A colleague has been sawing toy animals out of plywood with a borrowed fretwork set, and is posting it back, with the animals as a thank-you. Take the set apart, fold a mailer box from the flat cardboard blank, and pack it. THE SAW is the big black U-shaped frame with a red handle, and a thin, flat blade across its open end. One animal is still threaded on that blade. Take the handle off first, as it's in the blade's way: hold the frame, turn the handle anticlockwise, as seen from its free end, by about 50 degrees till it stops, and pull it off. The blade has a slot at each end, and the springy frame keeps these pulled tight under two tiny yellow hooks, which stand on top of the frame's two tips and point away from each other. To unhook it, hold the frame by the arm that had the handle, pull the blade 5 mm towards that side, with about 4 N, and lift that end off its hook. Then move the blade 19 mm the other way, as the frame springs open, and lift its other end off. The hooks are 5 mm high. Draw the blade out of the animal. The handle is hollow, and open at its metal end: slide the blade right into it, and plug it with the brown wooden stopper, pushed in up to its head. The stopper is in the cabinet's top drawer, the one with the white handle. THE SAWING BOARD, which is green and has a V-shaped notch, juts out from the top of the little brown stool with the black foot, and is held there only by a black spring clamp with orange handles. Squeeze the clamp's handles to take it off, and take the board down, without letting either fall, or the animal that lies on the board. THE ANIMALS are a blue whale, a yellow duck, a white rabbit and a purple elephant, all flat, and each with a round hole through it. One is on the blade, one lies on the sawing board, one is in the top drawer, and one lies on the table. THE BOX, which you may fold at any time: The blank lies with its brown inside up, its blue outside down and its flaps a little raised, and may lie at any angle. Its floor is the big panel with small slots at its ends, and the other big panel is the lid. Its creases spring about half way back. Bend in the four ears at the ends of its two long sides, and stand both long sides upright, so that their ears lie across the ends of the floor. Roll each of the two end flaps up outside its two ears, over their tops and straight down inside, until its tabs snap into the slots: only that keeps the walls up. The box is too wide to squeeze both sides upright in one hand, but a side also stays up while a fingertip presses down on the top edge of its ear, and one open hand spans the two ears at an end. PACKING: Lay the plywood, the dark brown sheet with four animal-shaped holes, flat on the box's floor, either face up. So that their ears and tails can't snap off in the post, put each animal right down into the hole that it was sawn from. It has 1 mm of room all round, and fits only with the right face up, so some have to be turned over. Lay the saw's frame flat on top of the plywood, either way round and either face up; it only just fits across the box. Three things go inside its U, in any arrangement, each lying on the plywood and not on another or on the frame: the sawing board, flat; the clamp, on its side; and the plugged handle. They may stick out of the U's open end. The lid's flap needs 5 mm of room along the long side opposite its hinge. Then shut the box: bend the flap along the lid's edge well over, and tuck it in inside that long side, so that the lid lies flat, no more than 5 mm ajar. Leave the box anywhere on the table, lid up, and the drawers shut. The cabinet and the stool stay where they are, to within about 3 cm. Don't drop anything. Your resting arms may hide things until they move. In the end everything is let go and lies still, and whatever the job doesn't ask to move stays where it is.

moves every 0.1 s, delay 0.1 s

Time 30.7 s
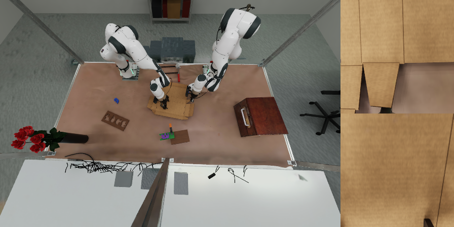C572 R490770358530595494524499597089e417628425 L554763369490599490522512597000e603606424

R499512498 L477483506
R499512498 L474485508
R499512498 L472487509
R499512498 L471491510
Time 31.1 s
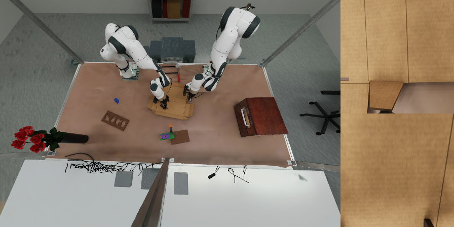C572 R490770358530595494524499597089e417628425 L547760369490599489523513597000e602606425

R499512498 L471494510
R499512498 L471497510
R499512498 L471500509
R499512498 L477494507
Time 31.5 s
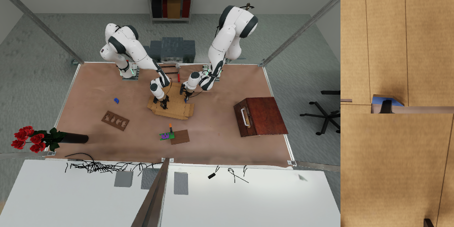C572 R490770358530595494524499597089e417628425 L538758372490599489522513597000e600606427

R499512498 L484487505
R499512498 L493476503
R499512498 L500466502
R499512498 L507460497502499500500
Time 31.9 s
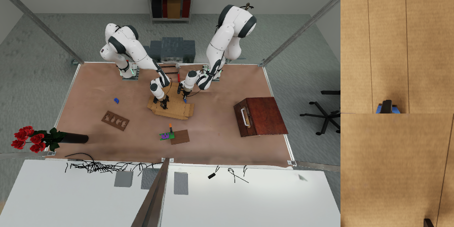C572 R490770358530595494524499597089e417628425 L534755372490599489522513597000e600605428

R499512498 L513457492503500500500
R499512498 L519466479505501501500
R499512498 L522477468508501502500
R499512498 L519487467508501502500
